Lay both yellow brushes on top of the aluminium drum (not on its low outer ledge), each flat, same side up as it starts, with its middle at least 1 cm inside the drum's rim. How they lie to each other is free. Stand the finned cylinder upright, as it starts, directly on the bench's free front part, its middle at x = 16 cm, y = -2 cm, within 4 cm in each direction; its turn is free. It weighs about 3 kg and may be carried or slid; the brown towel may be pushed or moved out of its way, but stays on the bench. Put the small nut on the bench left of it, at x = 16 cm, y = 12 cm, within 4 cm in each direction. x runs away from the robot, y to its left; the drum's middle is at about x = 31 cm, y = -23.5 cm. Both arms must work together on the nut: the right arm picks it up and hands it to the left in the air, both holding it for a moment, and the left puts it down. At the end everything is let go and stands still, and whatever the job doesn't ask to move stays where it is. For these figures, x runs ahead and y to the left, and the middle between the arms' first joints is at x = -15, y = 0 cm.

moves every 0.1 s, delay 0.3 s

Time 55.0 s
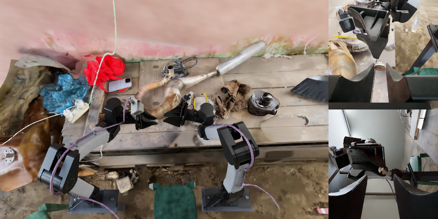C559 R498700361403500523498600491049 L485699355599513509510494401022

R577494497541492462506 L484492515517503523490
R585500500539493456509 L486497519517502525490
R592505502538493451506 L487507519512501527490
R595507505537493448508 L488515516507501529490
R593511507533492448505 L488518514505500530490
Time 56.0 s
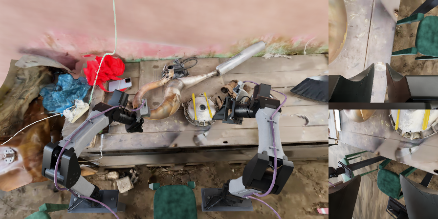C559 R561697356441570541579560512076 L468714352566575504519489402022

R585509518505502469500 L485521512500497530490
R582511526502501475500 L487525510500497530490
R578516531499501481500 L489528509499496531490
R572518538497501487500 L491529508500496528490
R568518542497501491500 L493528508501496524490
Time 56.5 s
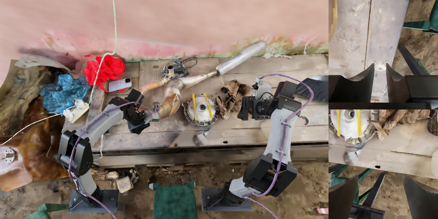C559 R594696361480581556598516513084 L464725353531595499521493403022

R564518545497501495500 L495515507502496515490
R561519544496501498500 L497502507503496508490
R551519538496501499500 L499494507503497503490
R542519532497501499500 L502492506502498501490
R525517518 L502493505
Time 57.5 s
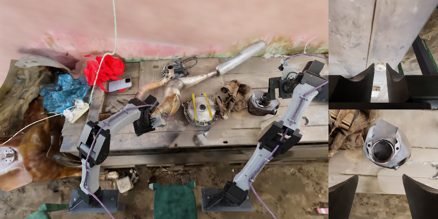C559 R634698389496582557600499509084 L461736356499600499526499403022

R504519499495500502500
R503514499497500501500
R503504500
R501498499
R499497498
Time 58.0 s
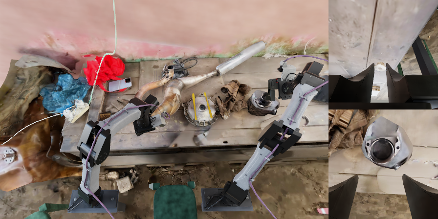C559 R634702388494584555600501509084 L461736356499600499527499404022

R498497499
R499495499
R499494499
R499493499
R499493499
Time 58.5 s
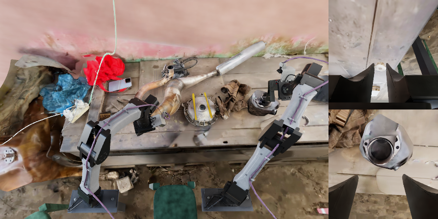C559 R635704388494584554600501509084 L461736356499600499527499404022

R499493500
R499495500
hold
hold
hold
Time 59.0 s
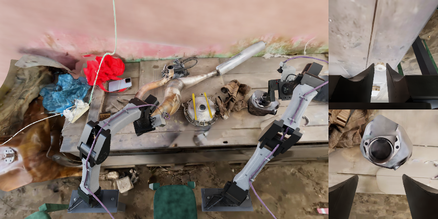C559 R635703388495584555600501509084 L461736356499600499527499404022

hold
R499507504 L500509500
R499512507 L500517500
R497517508 L499522499
R497517508 L497525495
R495517508 L495522493
R493517510 L495519493
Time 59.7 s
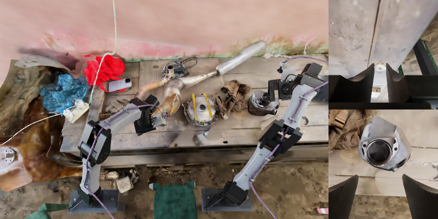C559 R636705389495583555600500509084 L462738357500600500527500404022

R492513507 L496513494
R492507504 L496510495
R494504503 L496508495
R495503502 L496508495
R495502503 L497508495
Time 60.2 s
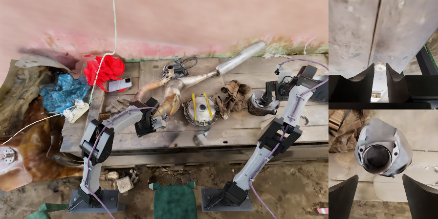C559 R636710392496583555600499509084 L462743357499600499527500404022

R495502503 L496508495
R495502502 L497505496
R497502502 L498503498
R499502501
hold
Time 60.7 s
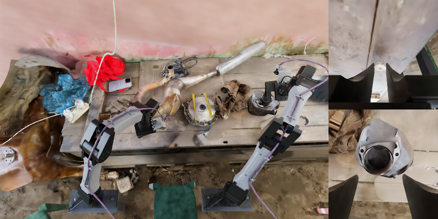C559 R635710392495583555600500509084 L461744356499600498527499404022

hold
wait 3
R500506502 L500499500500500500515
R500511504 L500499500500500500516
R500518508 L500497500501500500537
R497525509 L500496500501500500525
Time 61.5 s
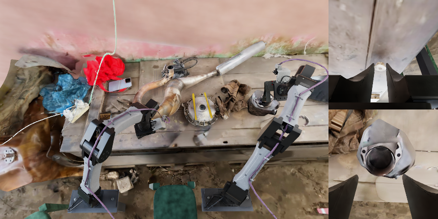C559 R635711392495583555600500509084 L461745355498600498527499404023

R496530511497500502500 L499481500500500500514
R496536513496500503500 L498465500
R497540513496500503500 L486448499503496497500
R499536514497501502500 L478436502508492492500
R500522509 L462434497511486489500
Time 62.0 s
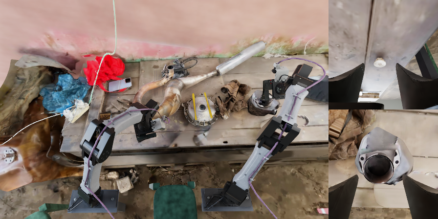C559 R635713397496582557600498509084 L460744354496600495527496404060

R500514505 L448442490510482487500
R501509503 L443453483507481488500
R502506503 L444459480505481488500
R501506503 L456465482505485489500
R501506503 L466470485504488490500
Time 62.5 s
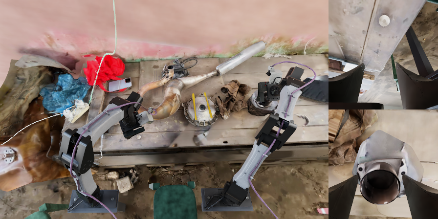C559 R634722400495584554600501509084 L443723351506600504543501410060

R501506503 L483481490503495493500
R501506502 L494489493501499495500
R500503501 L500493494501501497500
L500493495
L500493495
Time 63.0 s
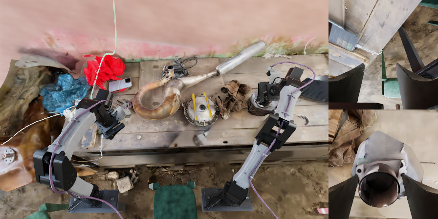C559 R634723400495584554600501508084 L429714347513599509558500419060

L500492496
L500493497
L500496498
hold
hold
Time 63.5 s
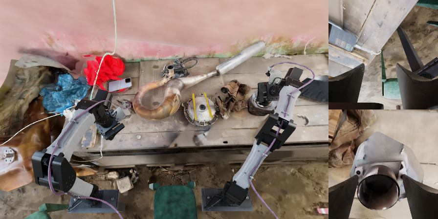C559 R634724401495584554600501508084 L429713346515598510557499418060

hold
R500499499500500500460
R500499499500500500460
R500499499500500500460
R501499499500500499460
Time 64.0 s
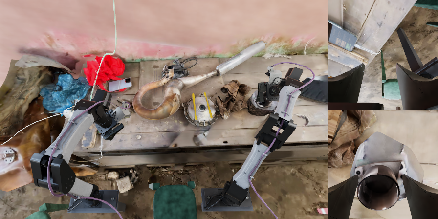C559 R634724401495584554600501508076 L429713346516598510557499418060

R501499499500500499460
R501499499500500499460
hold
hold
hold
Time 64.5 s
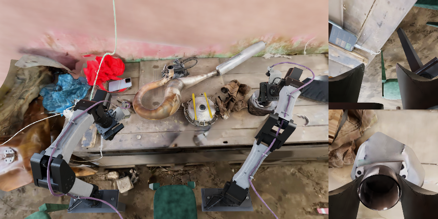C559 R634724401494584554600501508062 L429713346516598510557499418060

hold
R497499497499500501490
R494498494497500503490
R486496483496500504490
R480494473496500504490
R472493461495500505490
R466492451493500507490
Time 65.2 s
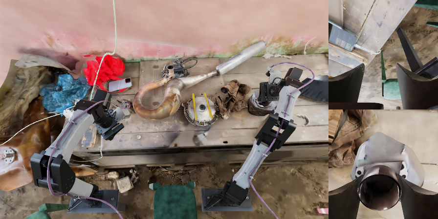C559 R634724401495584555600501508062 L429713346516598510557499418060

R467491455493500508490
R467489458496501507490
R467489460499501507490
R467488462499501507490
R465490460499501508490
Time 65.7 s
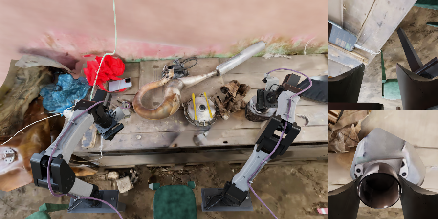C559 R628724388495586551600500509062 L429713346516598510557499418060

R466490460500501507490
R468489464500501507490
R466489462500501508490
R466489462501501507490
R468490466501501507490
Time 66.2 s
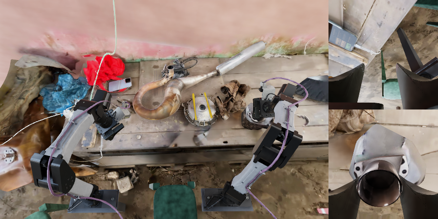C559 R619725374496587550600500508062 L429713346516598510557499418060

R464491466501500509490
R462492468502499509490
R463493471503498508490
R456492474503497510490
R450490477504496511490
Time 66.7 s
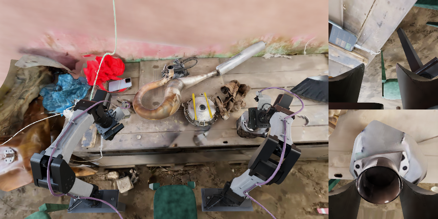C559 R610725361495587549600502508061 L429713346516598510557499418060

R443488475505495512490
R435489481504494514490
R434490490505493514490
R437490496506494515490
R433490497506493516490
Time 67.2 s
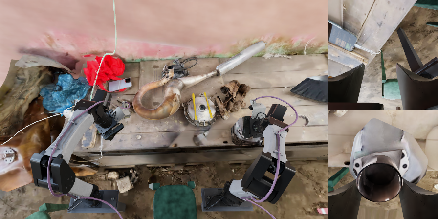C559 R600725350495587550600501508060 L429713346516598510557499418060

R429489497505493516490
R432489499505493517490
R429488500504493517490
R428486501504493517490
R433484501504494517490
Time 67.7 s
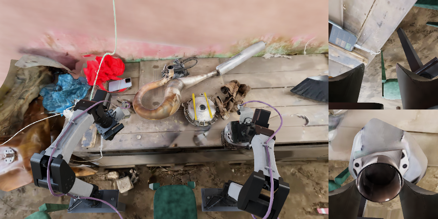C559 R585725345495586551600500510061 L429713346516598510557499418060

R431485502504494517490
R430487503504494516490
R435488504503495516490
R432487503502494516490
R430485502502495516490
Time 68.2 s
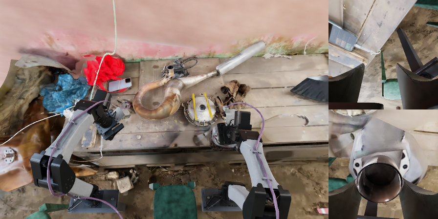C559 R569725343494586551599500512061 L429713346516598510557499418060

R433486502501495516490
R431488502501494516490
R431487503500495515490
R434485503499495515490
R430485504499495515490
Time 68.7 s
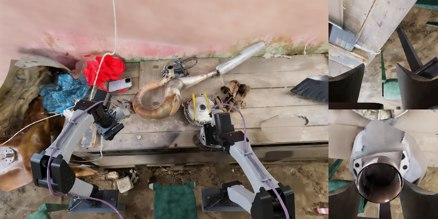C559 R554725343493585553599500512061 L429713346516598510557499418060

R425485505499495515490
R429484505499495515490
R426484506499495516490
R425484507500495515490
R430483508500495514490
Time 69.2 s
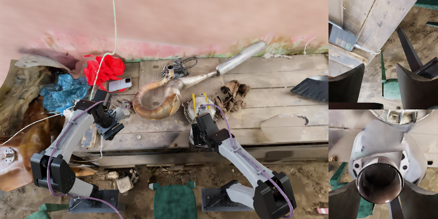C559 R540725344496584553599499510061 L429713346516598510557499418060

R426482509500495515490
R426481507499494515490
R419480510500495515490
R418477510500492517490
R426477509500493516490
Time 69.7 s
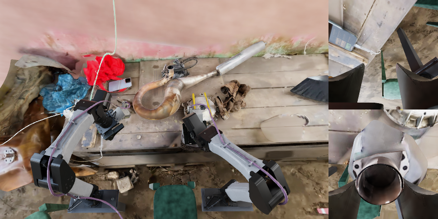C559 R531726345497584554600498508061 L429713346516598510557499418060

R429476508501491518490
R430476508501492516490
R425476508501491517490
R424474509501493514490
R434473509502494514490
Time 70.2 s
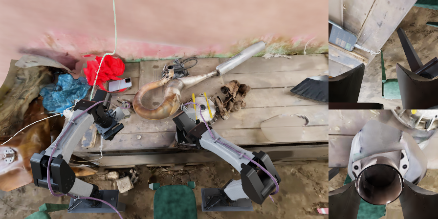C559 R523726347499585553600498506061 L429713346516598510557499418060

R438474508503495515490
R435474509503496515490
R431472511502496514490
R427473512503496514490
R428473511504496515490
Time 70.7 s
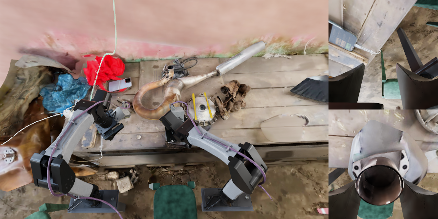C559 R510726348497586551600499509061 L429713346516598510557499418060

R435474507504496514490
R442476506503496514490
R447477506503497513490
R452476506503497513490
R453476505503496513490
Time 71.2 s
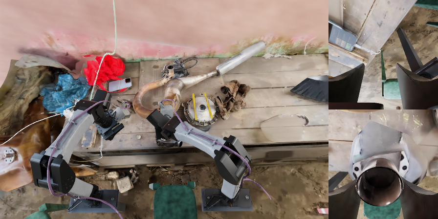C559 R498725351496586551600499509061 L429713346516598510557499418060

R454476505503496513490
R453475505503496513490
R453473505503496512490
R452474505504496512490
R455474504504496513490
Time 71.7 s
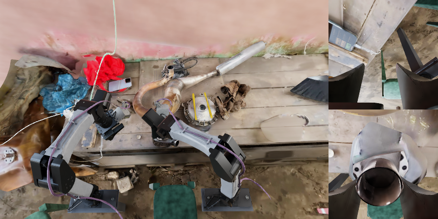C559 R493725351496586551600500508060 L429713346516598510557499418060

R459474503504496513490
R462475503504496513490
R462475503504496513490
R462475503504496512490
R500500500500500500490
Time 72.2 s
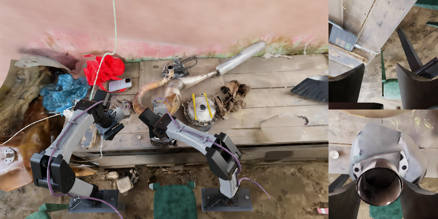C559 R491725352496586551600500508060 L429713346516598510557499418060

hold
R498500499
R498500499
R498500499
R498500499
R497500499
R498500499
R498500499
R498500499
R498500499
R498500499
R498500499
R498500499
R498500499
R498500499
R498500500
R498500499
R498500499
R498500499
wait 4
R499498500500500500528
R499497500500500500528
R499496501500500500524
R504494506
R507483502502503499500
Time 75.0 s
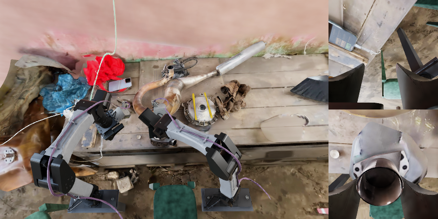C559 R490725351495586550600500509074 L429713346516598510557499418060

R508472495502503499500
R509456487502501500500
R509440484504500502500
R511441491504494503500
R513452499503489503500
